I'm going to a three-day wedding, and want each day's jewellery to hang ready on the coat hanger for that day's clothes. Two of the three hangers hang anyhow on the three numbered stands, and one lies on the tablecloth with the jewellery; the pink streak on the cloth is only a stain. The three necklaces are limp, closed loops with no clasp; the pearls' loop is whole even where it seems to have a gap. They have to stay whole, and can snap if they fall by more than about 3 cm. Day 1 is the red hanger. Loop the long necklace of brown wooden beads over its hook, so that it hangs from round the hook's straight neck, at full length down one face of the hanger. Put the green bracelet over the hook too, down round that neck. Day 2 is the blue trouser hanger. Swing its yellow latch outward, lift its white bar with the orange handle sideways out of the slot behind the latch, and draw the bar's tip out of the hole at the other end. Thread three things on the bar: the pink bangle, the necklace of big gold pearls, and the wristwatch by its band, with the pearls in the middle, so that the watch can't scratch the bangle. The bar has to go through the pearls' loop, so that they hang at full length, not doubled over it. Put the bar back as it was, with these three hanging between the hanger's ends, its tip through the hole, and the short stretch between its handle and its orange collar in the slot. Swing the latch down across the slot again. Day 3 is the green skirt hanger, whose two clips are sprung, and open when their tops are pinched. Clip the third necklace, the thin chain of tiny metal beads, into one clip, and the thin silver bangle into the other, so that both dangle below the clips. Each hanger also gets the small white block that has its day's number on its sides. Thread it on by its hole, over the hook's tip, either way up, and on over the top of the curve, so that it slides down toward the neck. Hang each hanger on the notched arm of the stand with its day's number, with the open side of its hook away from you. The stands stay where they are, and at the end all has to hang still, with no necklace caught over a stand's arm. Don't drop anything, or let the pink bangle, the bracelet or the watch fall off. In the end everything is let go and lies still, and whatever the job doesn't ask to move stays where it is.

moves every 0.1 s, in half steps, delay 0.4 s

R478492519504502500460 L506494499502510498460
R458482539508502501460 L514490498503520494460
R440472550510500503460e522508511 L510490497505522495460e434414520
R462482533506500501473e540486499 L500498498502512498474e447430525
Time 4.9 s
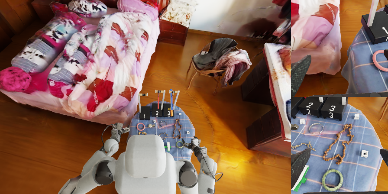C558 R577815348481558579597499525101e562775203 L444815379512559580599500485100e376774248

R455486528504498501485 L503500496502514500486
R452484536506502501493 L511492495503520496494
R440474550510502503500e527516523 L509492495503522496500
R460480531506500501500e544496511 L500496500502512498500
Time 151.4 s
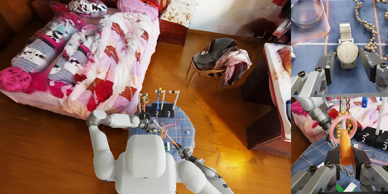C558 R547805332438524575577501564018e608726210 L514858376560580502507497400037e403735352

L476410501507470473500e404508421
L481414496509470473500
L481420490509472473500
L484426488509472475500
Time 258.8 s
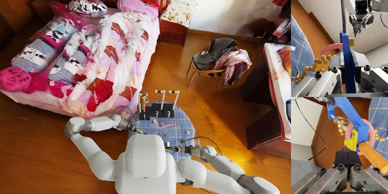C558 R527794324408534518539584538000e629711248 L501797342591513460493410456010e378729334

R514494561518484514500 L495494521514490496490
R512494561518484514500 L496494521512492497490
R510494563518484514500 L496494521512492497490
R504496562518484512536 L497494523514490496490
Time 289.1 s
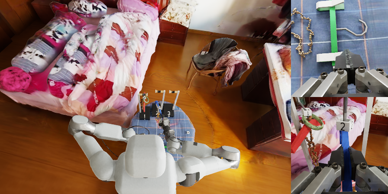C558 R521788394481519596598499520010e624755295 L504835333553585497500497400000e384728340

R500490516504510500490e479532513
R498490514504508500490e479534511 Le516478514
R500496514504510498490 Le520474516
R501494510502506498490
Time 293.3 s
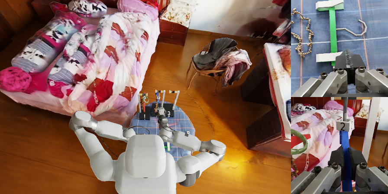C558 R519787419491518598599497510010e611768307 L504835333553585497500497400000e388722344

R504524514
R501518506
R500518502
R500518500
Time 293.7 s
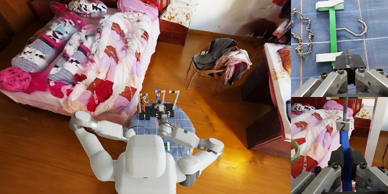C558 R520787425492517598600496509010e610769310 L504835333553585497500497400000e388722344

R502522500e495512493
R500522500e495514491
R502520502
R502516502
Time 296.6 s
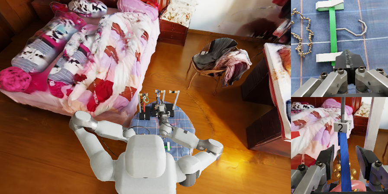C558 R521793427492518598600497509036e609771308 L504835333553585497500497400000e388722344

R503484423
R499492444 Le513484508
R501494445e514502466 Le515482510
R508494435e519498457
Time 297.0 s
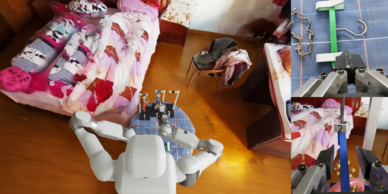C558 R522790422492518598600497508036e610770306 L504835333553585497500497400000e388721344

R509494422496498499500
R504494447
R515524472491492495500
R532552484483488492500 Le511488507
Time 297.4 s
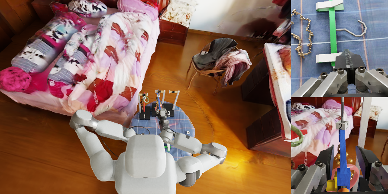C558 R523788410492518598600497509036e614768300 L504835333553585497500497400000e389719345

R548566484479490491500 Le513486508
R544562495481488492500e531454458
R539564503483486492500e526462465
R548568510483488490500
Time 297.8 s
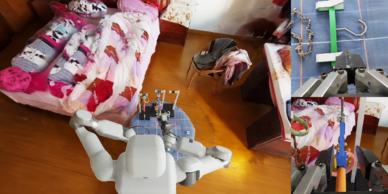C558 R526792403487525596599495514036e620763294 L504835333553584497500496400000e390719345

R535546506489494491500
R533544504489490491490
R528558497483482490490
R540558501484486488492 Le509492505
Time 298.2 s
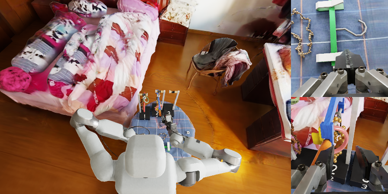C558 R532805402479538590596493525036e626754287 L504835333553585497500497400000e391717346

R534558496484482488500 Le509490505
R531568488480476486500
R534550494487486490500
R527546489487482490500
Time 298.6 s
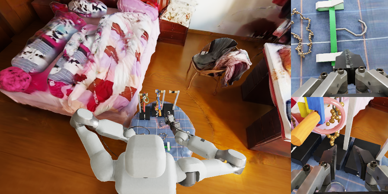C558 R537815401473548584593490536026e628748285 L504835333553585497500497400000e391717346

R515556474482472488500
R525560471484470484500e501496494
R520558467484470486500e500504496
R513554462484468486500
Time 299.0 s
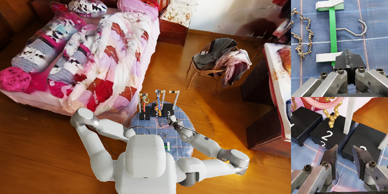C558 R540827397463560570583489554026e629745284 L504835333553585497500497400000e392716346

R507548461486468488500
R497540456486466488500
R494540450486466488500
R490534451489466489500
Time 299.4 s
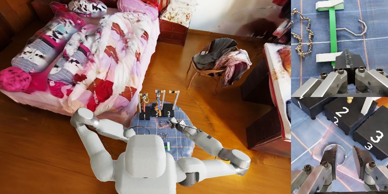C558 R542837390455571555569488571026e630744284 L504835333553585497500497400000e392716346

R489534447489464489500
R483528444491464491500 L524512499
R479524442491464491500 L548522498
R477520442491466491500 L556526497500500502500
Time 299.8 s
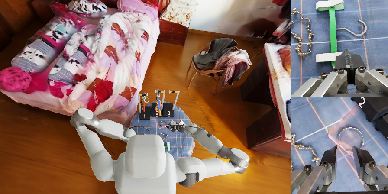C558 R540844379449578536548491587026e629745286 L504835333553585497500497400000e393717347

R480514452493472493500 L548522498
R485512462495478495500 L540516497
R489508477498486498500e496512502 L522510499
R489506479498488498500e496514500 L516510500
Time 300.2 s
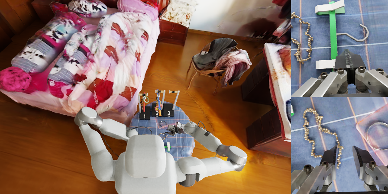C558 R536849366448584516521495598026e628747290 L512839332552585498500497400000e399720351

R491506477498488498500 L516510500
R491506477496490499500 L520510498e528504513
R492506481496490499500 L516508500e526500511
R494506485498492498500 L510506501
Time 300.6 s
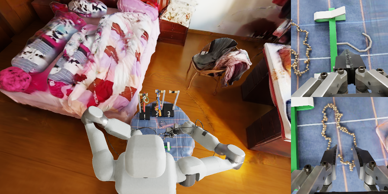C558 R534850362448585509511496599026e627748292 L516841332552585498500497400000e405724354

R497506488500494498500 L508506503
R498506486498492498500 L510506501
R494504485498492498500 L512506499
R495504489498494498500 L510506501
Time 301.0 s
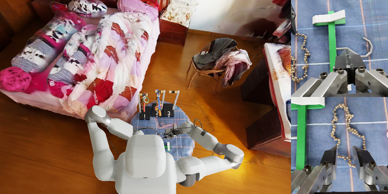C558 R532851358449586504504498600026e626750293 L520842332552585497500497400000e409725356

R499504490 L506504499
R500502496
R502504498
R502504498
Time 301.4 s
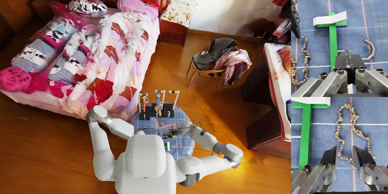C558 R531851356450586501500499600026e626750294 L522843332552585498500497400000e411725356

R504504498
R504504498
R504504498
R504504498
R504504498
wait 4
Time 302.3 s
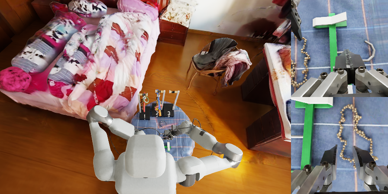C558 R531852356450586501499499600026e626750294 L522843332552585497500497400000e411726356

R494514499
R488528499502504500500
R490524497
R493524493
R494524499
R489526495498502500500
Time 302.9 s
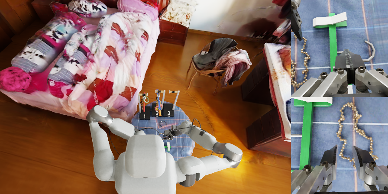C558 R530854357450586502500498600026e625751294 L522843332552585497500497400000e411726356

R496516497
R498514498
R498514498
R496516497
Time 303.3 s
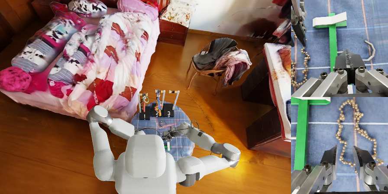C558 R529858356450587502501498600026e624753295 L522843332552585497500497400000e411726356

R498514496
R498514498
R498514498
R498510498
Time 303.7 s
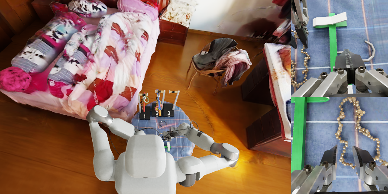C558 R529861356450587502502498600026e623755296 L522843332552585497500497400000e411726356

R498506496500502500474
R498502498500502500474
R498502496500500500483
hold
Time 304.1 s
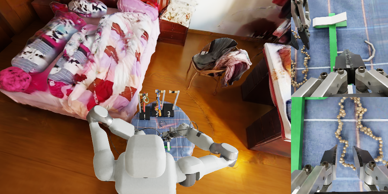C558 R529863356450587502502499600026e623756296 L522843332552585497500497400000e411726356

R498500496
R498500496
R498500496
hold
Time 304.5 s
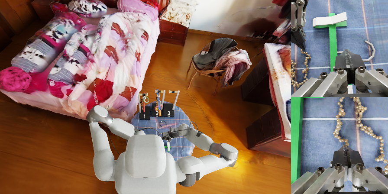C558 R529863356450587503502498600004e623756296 L522843332552585497500497400000e411726356

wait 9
R500496500500500500520
R500494500500500500520
R500494502500500500517
R500496502500500500506
R500500504
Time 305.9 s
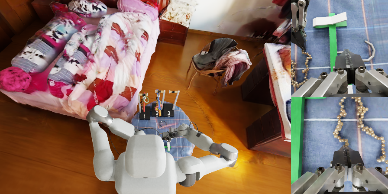C558 R528863356450587503502498600006e623756296 L522843332552585497500497400000e411726356

R500504504
R500506502
R500508502
R500508500498500500476
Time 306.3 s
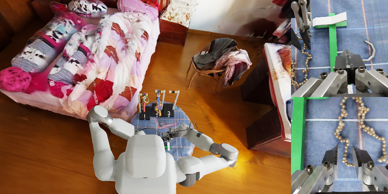C558 R529863355450587503502498600023e623756296 L522843332552585497500497400000e411726356

R500506500498502500476
R501506496498502500485
R501504496
R501504496
R502504498
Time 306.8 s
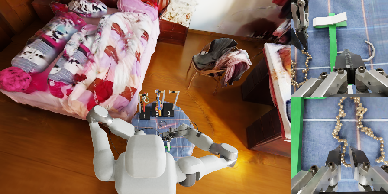C558 R528863356450586503502498600004e623756296 L522843332552585497500497400000e411726356

R502504498
R502504498
R502504498
R502504498
R502504498
R502504498
R502504498
R502504498
R502504498
R502504498
R502504498
R502504498
R502504498
R510490497
R518478496
R528476499501500506496 L520504500
R529476507503498512496 L542510499
R541488507502500514496 L554512497
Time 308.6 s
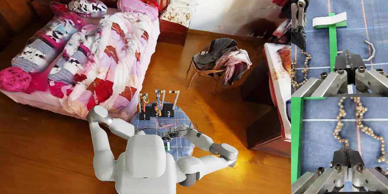C558 R529863355450586502503499600004e623755295 L522843332552585497500497400000e412727357

R543496505502500516496 L552512498502500500500
R543500505502502516496 L552512500
R543500503500502514496 L554512497
R543498505500500514496 L552512500
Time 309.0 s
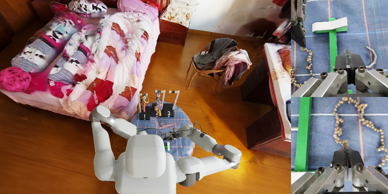C558 R534860354444583502502499600004e626752292 L528845332552585497500497400000e417729358

R541498507502500514496 L548512498
R531498506501502510496 L532508500502500502500e522528499
R525500505501502508496 L518516500e510530497
R521496505501500508496 L512520499
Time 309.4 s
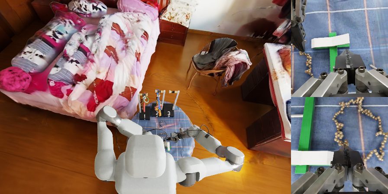C558 R541860353434575501501499600004e627750289 L539847331552585498500498400000e426734360

R523498505501500508496 L508524499
R517496508503502506496 L508520501
R511498507 L504514500
R503494508e499508494 L502510498
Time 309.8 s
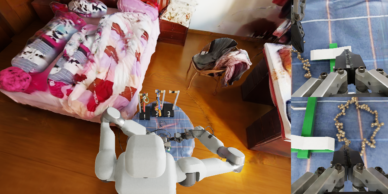C558 R546860353429571501501500600004e627750288 L543850331551586499500499400000e430739360

R501494508e497508494 L500512496
R499496508 L500510496e493518495
R497496506 L500510496e491520495
R497496506 L500510496
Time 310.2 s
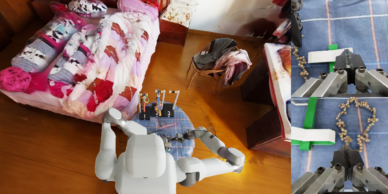C558 R549860353428569502502499600004e627750287 L544853331551586499500499400000e431742359

R499496506 L498510498
R499496506 L494510497
R497496506 L494508497
R497494506 L494506497
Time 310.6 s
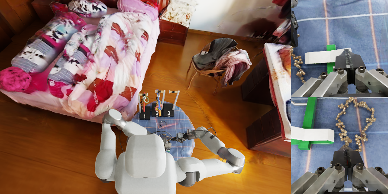C558 R549860353428569502502499600004e627751286 L545854331552585499500499400000e431744359

R497494506 L494506497
R497494506 L494506497
R497494506 L494506497
R497494506 L494506497
R497496504 L494506497
R498498502 L494506499
L496504499
L496502500
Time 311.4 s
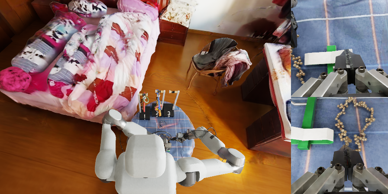C558 R549860354428569502502499600004e627751286 L545855331552585499500499400000e431744359

L496502500
L496502500
hold
hold
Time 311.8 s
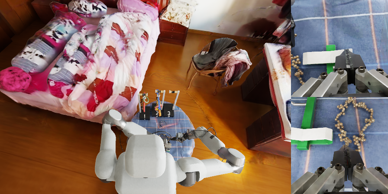C558 R549859354428569503502499600004e627751286 L544855330552586499500499400000e431745358

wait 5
R496496497500492500496 L500504498
R493494493500486500496 L500508498
R496496499500490500496 L500510498
L502512498
R504502501 L502508498
R504502500
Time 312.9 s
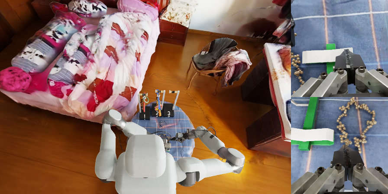C558 R548859353427569499497498600004e627751287 L544856330552586499500499400000e431745358

R503502488500496500496
R501502476500490500496
R500502470500488500496 Le494510497
R500502468500488500496 Le494510497
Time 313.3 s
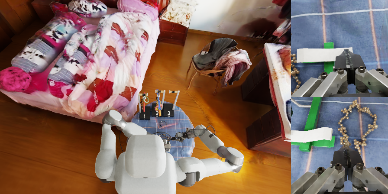C558 R548858353428569498495498600004e627752288 L544857330552586499500499400000e431746358

R499502478500492500496
R502504480498494498496 L502498502
R501506478498494498496 L502498502
R499504478500494500496 L502498504
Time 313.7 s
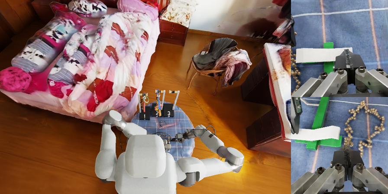C558 R547858349428569493487497599004e627752288 L544858329551586499500499400000e431747358

R498502486 L502498502
R500506486 L502498502
R502506484498496500496 L502498504
R502508480 L502498504
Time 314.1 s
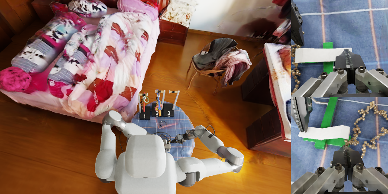C558 R547859346428569490484497599004e627751288 L544858329551586499500499400000e431747358

R502508482498496498496 L500498502
R500506484 L502498502
R499504488 L502498504
R501504492 L502498504
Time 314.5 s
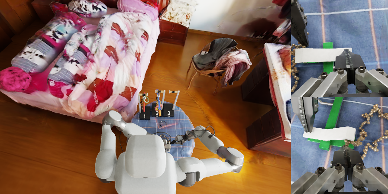C558 R547859344428569489482497598004e627751288 L544858329551586499500499400000e431747358

R501504492 L502498502
R501504492 L502498502
R501504492 L500498504
R501504492 L500498504
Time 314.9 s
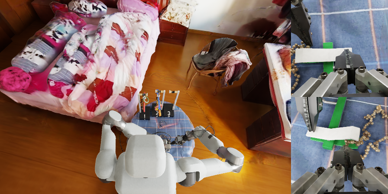C558 R547860343429569488481497598004e627751288 L544858329551586499500499400000e431747358

R501504492 L502498502
R501502494
L500498504
L500498504
L502498502
hold
L502498504
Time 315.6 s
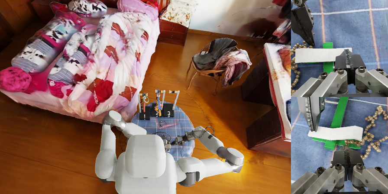C558 R547860342429569487481498598004e627752288 L544858329551586499500499400000e431747358

L502498504
L500498502
L500498502
L502498504
R495500505498504516508 L502498504
R491500509498510531500
R496508513496512533500 L500498504
R496506515494512533500 L500498504
R492506517496512533500
R492508515497512529500e468562498
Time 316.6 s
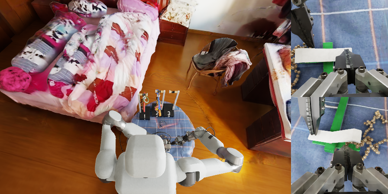C558 R545859343421560489484497599004e625754288 L544858329551586499500499400000e431747358

R496508513498508516500e477546491
R495506511499506508500
R493500509501504506500
R489500505501504506500
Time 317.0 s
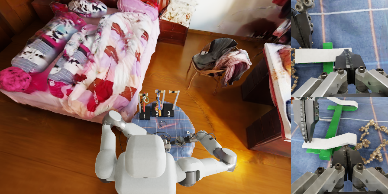C558 R542859344409540493491497600005e621763290 L544858329551586499500499400000e431747358

R486502504501502506500
R490504501501502506500
R494506497501500506500e487524492
R499506494e491518491
